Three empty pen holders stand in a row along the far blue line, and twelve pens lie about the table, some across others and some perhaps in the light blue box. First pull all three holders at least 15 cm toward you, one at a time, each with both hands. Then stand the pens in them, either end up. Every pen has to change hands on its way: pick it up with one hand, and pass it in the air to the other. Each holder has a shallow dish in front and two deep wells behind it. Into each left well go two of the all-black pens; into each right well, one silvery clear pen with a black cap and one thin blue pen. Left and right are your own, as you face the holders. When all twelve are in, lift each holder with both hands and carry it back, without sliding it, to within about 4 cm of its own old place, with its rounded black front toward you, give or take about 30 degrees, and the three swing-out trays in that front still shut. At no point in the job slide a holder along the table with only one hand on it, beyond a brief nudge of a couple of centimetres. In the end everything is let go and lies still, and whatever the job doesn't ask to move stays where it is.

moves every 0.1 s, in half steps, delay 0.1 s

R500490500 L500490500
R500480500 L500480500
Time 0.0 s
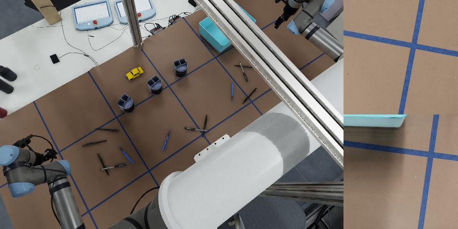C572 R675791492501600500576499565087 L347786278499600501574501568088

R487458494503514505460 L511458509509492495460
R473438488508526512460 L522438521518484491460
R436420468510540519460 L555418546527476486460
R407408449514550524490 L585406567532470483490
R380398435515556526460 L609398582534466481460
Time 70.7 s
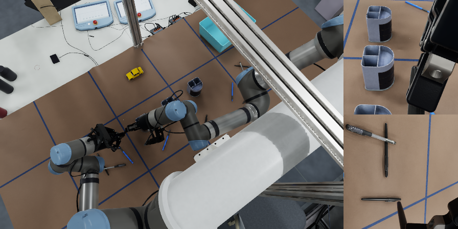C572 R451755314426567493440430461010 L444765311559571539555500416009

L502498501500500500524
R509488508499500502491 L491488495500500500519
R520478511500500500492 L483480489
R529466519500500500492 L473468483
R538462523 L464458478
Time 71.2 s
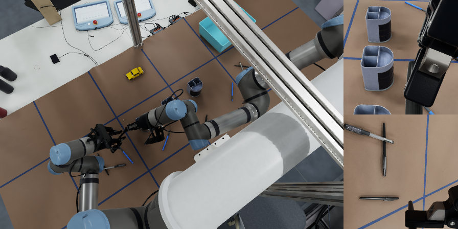C572 R451753314426567492441429462008 L444764310559571539555500416033

R532470521 L470464480
R524480515 L477474487
R515490510 L486484491
R509498505 L491492495
R505502504 L494496498
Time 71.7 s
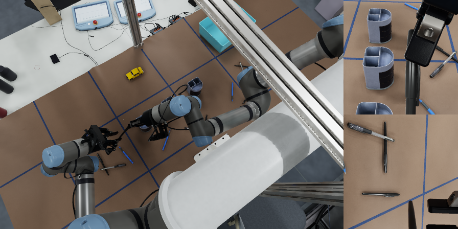C572 R455749317426567492440430461008 L440760308559571539555500416033

R502504501 L496498499
R500504500
R498504499
hold
hold
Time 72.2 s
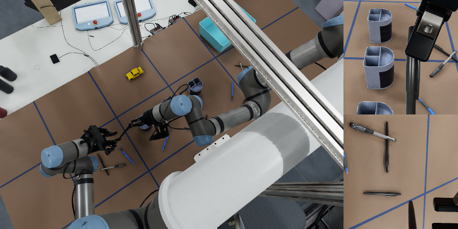C572 R456749317426567493440430461008 L439759308559571539555500416033

hold
hold
hold
hold
hold
hold
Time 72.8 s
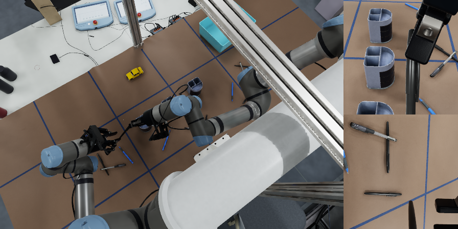C572 R456750317426567493440430461008 L439759308559570539555500416033

R492508506504498495492
R477540528512498482492
R462582562526496459492
R454618602537496437492
R461636639543494416492
R482632667543496404492
R507608677537498398492
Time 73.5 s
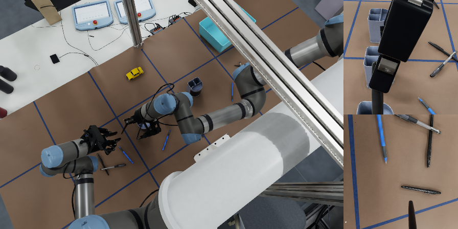C572 R450763327444583502427451452008 L439759308559571539555500416033

R530576668531500406492
R538546633520502426492
R533522592512502451492
R522508555507502470492
R514502530503502484492
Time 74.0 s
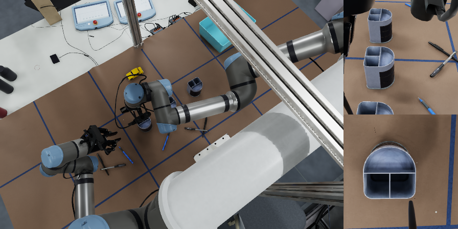C572 R453774348483597515416494447008 L439759308559570539555500416033

R507500516502502491492
R504500508
R501498506
hold
hold
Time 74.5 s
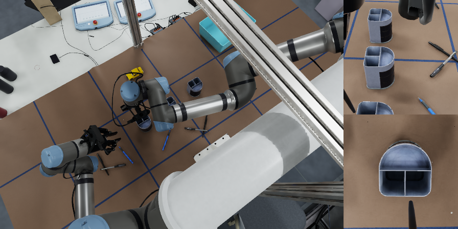C572 R454775351489598517415499447008 L439759308559570539555500416033

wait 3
L503504503496496499500
L508512509490488497500
L516528516478472492500
L524548525465454486500
L531572528452436483500
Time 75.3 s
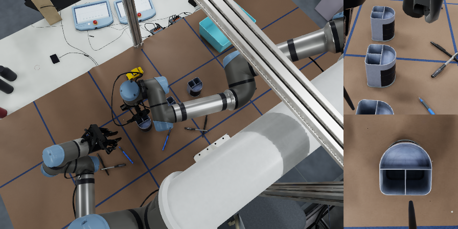C572 R454774351489598517415499448008 L440761309558571539559496419033

L535596526437420482500
L537618518426406483500
R503504500 L536638504419394488500
R503504500 L531652481414386494500
R503504500 L524662458412382503500
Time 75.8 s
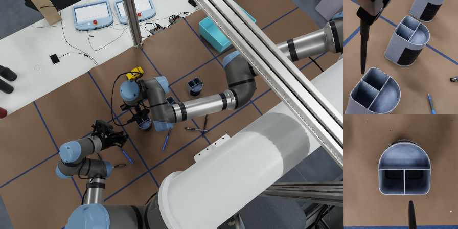C572 R454774351488598517415499448008 L445773312551578538582471450033

R503504500 L516662430413380511500
L507656407418384521500
L496642388425390528500
L487624378432400535500
L481602375443412538500
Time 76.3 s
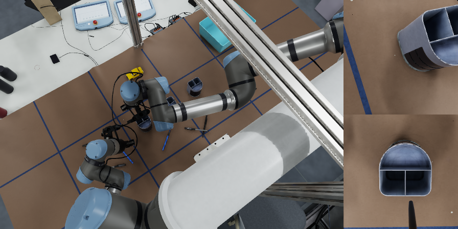C572 R454775351489598517415499448008 L448799303525594521591470527033

L478578383454426537500
L479558400464442535500
L483538423474460525500
L487522450483474517500
L491512470491486511500
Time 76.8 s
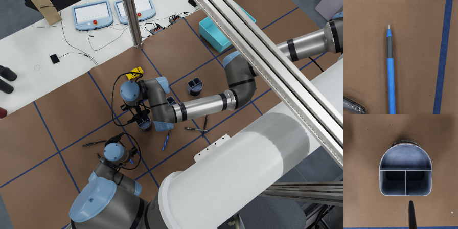C572 R454775351489598517415499448008 L445810288504600504578494562033

L496506483495492506500
L499504492
L498502496
hold
hold
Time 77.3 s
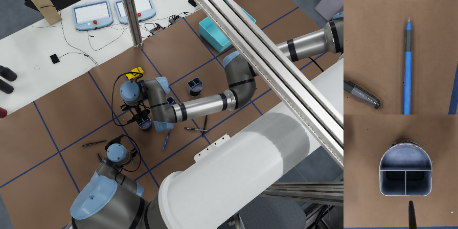C572 R454775351489598517415499448008 L444811284500600500575500567033

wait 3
R501508496 L497508503
R502518491 L494516508
R503528487 L490524512
R506536484 L487530515
R508542484 L485532518
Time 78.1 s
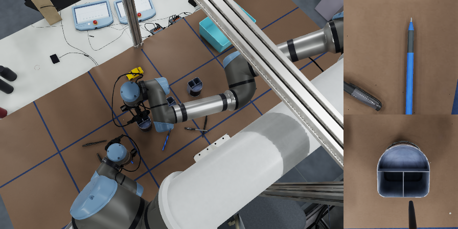C572 R454775350488598517415499447008 L444813284499600500574501567033

R508544484 L483532520
R509546486 L483532520
R507548488 L483534520
R508548491 L483534520
R506550492 L483534520
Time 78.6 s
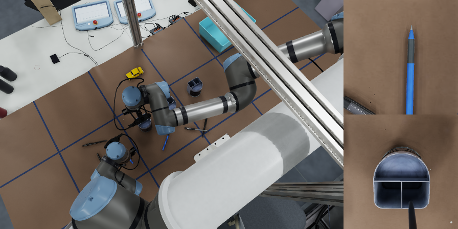C572 R455781348488598517415499447008 L441818287500600500574501567033

R507550495 L483534520
R507550495 L482534519
R507550495 L482534519
R507550495 L482534519
R507550495 L483532520
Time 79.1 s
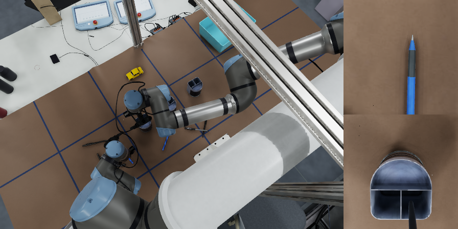C572 R455788347488598517415499447008 L439823289500600500574501567033

R507550495 L483532520
R507550495 L483532520
R507550495 L483534520
R507548495 L485534518
R508548496 L485536518
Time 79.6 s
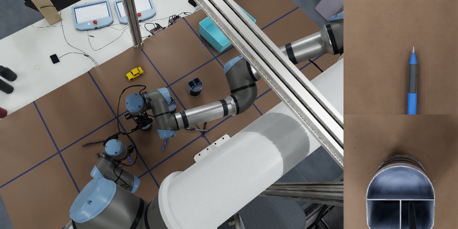C572 R456794346488598517415499447008 L437828292500600500574501567033

R508548496 L486536517
R508550496 L487536515
R507550495 L490538512
R507550495 L492538509
R507546495 L495536506
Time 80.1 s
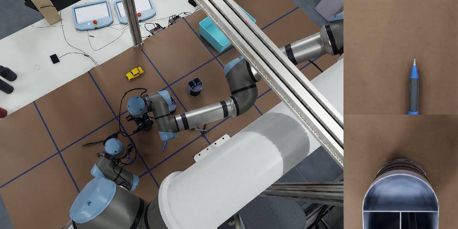C572 R456800345488598517415499447008 L435833294500600500574501567033

R505544497 L497534503
R507534498 L499526502501502498481
R506524499 L500518503501502498481
R506516499500500500514 L500510503500500500481
R504510501500500500508 L500506503
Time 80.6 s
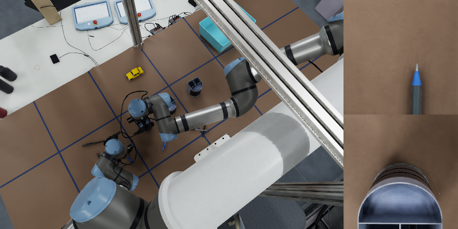C572 R456805344488598517415499447008 L434837294500600500575500567033

R504508501500502500508 L500502503500500500485
R503506500500500500508
R500502500500500500505 L500502500500500500487
L500500500500500500487
L500500500500500500489
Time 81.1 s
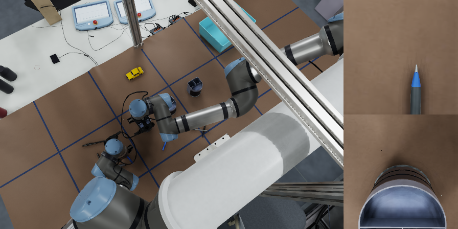C572 R457807345488598517415499448015 L434838294500600500575500567010

L502498501500500500492
R500492500 L500492500500500500494
R500486500 L500484500500500500494
R500474500 L502468501506512499494
R500462500 L500454503513522497494
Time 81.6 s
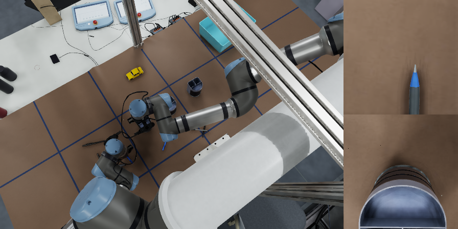C572 R457807344488598517415499448015 L434838295500600500575500567006

R499454502 L502440507520536498494
R499446504 L505428512527546496494
R500442503497502503520 L510422519529552496494
R500440503498502506520 L514418524532556496494
R503438497494502513520 L517416527532558496494
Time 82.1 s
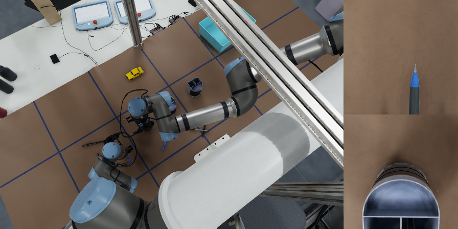C572 R457799344488598516415498447015 L435829296503599510586493551006

R505438491492502519520 L519414531534560497494
R510438482490502525512 L520414532534560497494
R513436475489502529500 L522414533534560497494
R516436469486502533500 L523412532534560497494
R518436463486502533500 L523412532534560497494
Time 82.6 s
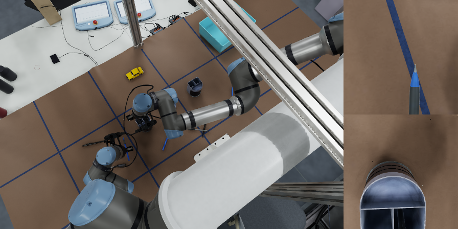C572 R457791343480597513415489448036 L438818300509597523596485524006

R518436460486502533500 L523412532534560497494
R519436458486502533500 L523414532534562497494
R519436458486502533500 L523414532532562496494
R519436458486500535500 L523414532532562496494
R519434458486500535500 L523414532532560496494
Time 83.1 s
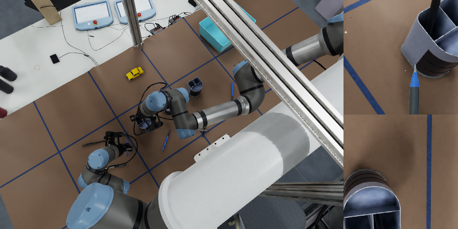C572 R460781336462592506418470451036 L442804306522591536597482487006

R519434458486500535500 L523414532534560497494
R520434460486502533500 L523414532534560497494
R520434460486502533500 L521414531534560497494
R520434460486502533500 L521414531534560497494
R519434458486502533500 L521414531534560497494
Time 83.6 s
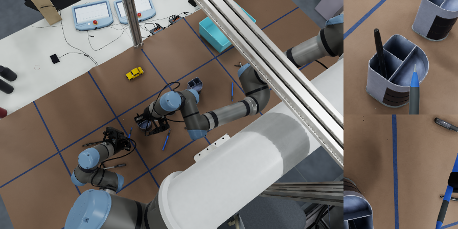C572 R463771330446584500425452454036 L446791311536583542588485454006

R519434458485502534500 L521414531534560497494
R519434458485502534500 L523416529534560497494
R517442464486502535500 L520426527534562497494
R516450469488502534500 L518436522532562496494
R512464479490502525500 L511454515525546498494
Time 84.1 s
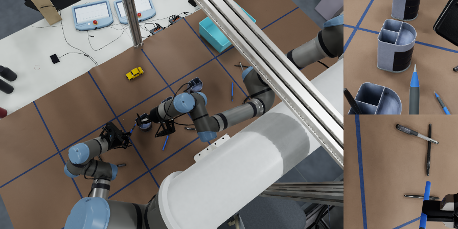C572 R465763325434575495434438458036 L449780315550576542571492430006

R507476488493500518500 L506470508517532498494
R504486493495500509500 L502484504511518499494
R503492497 L499492502506508499494
R501496498 L499496502
hold
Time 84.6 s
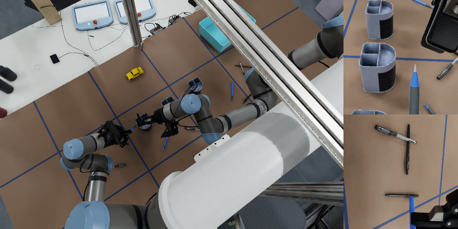C572 R466759322426567492440430461036 L451775317559571539555500417006

hold
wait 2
R494506498 L504494501
R488512495 L510488503
R483518496 L517482504
R478522495 L520478504
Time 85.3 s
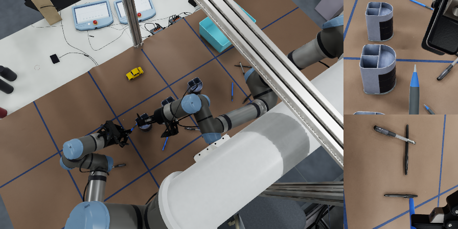C572 R466759322426567492441429461036 L451774317559571539555500416006

R474520494 L523478503
R473520495 L524478502
R477516497 L520484501
R484510497 L516490500
R488504498 L511494499
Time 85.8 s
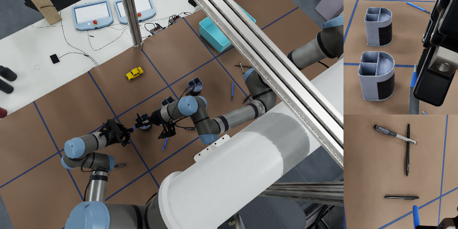C572 R463763321426567492441430461036 L454771318559571539555500417006

R493500499502500501465 L508498499
R494498501502500501465 L506500499
R496498502502500501465
R497498500
R497498500500500500473
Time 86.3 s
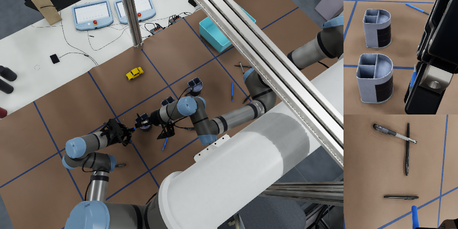C572 R462763321426567492441430461027 L455770318559571539555500417006

R498500499500500500488 L498500499
R500500500500500500493 L498500499500500500526
R500500500500500500493 L498500499500500500526
R500500500500500500493 L498498499500502500526
L498498499500502500526
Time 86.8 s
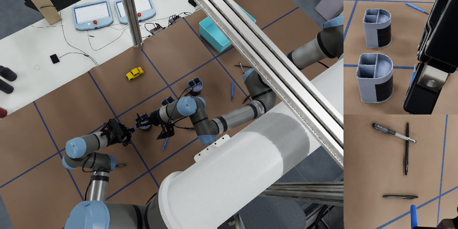C572 R462763321426566492441429461007 L455770318559571539555500417009

R511490506 L489488494500500500521
R518480512 L480478489
R529468519 L472468484
R538462526 L464458478
R532470521 L470464483
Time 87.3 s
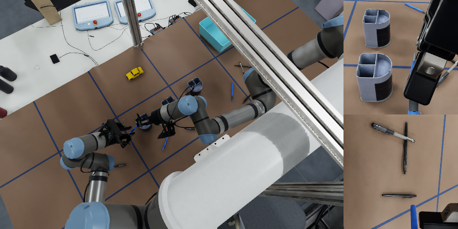C572 R463761321425566492441429461007 L454769317559571539555500416032

R523478516 L479474488
R515488510 L488484493
R509496508 L493492496
R506500505 L497496497
R505502504
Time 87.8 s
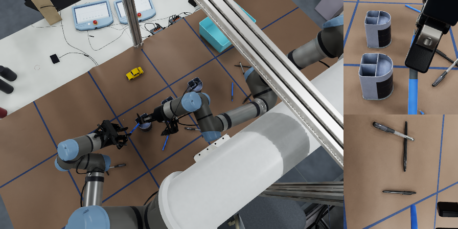C572 R466757324425566492441429461007 L451765315559571539555500416032

R505502504
R503502503
hold
hold
hold
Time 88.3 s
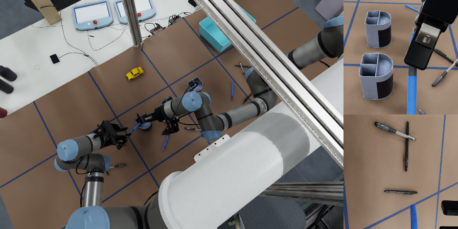C572 R467757324426566492441429461007 L450764314559571539555500417032

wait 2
L499502502
L492508501500500503500
L480518502501500508500
L466532500500500516500
L449546499502500523500
L435560493501500530500
L421572486499502536500
L407584475497504541500
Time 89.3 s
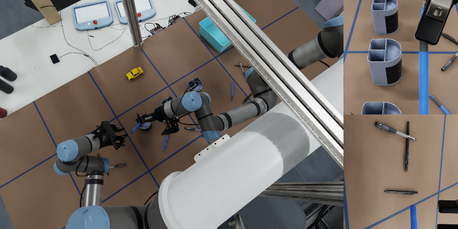C572 R467757324426567492441430461007 L446768315554574540555504417032

L394594462493508546500
L383602447488510549500
L376606431484514551500
L370608413479518553500
L370606397474522554500
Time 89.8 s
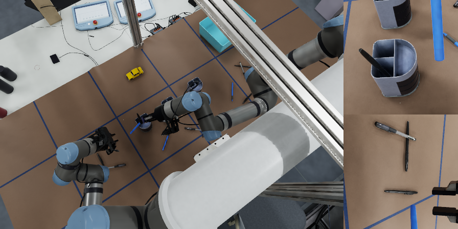C572 R467757324426566492441429461007 L431781310537586536551514415032

L371600383471526551500
L374592373468528549500
L382582366464528543500
L393570365464528538500
L407558371466526532500
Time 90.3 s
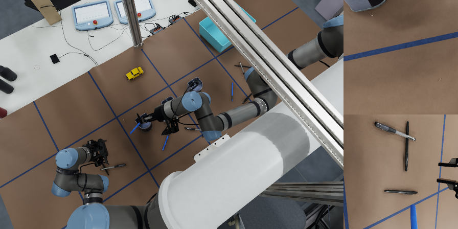C572 R467757324426566492441429461007 L411797294515597521536514408032

L421546383468524526500
L438534402473520520500
L455524426479516513500
L473514451485510509500
L485508472491506505500
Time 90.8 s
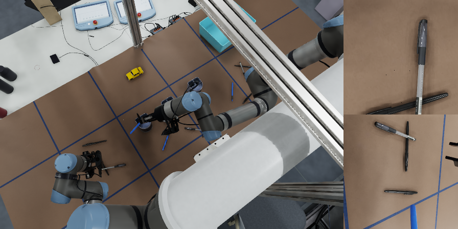C572 R467757324426566492441429461007 L398804276502600503522502403032

L493504484
L496502492
L499502494
hold
hold
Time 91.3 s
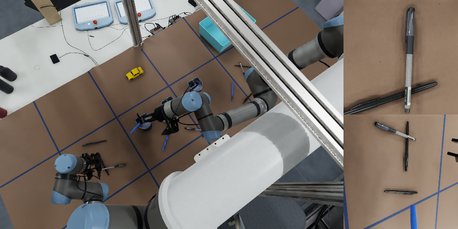C572 R467757324426567492441430461007 L397805273500600500521500402032

R493510505502500494493
R475536518511500483493
R454570537521498465493
R436600564532498446493
R433616590540496427493
R445614613541498412493
R466596625541498404493
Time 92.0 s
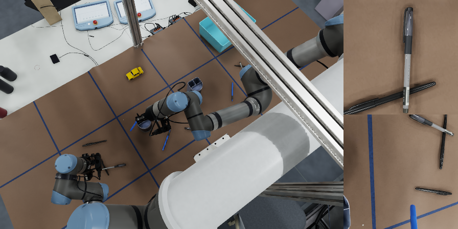C572 R460768330441581501429448453007 L397805273500600499520499402032

R492566629534500406493
R511538615528502416493
R521516590519502436493
R518502559513502456493
R513498537506502474493
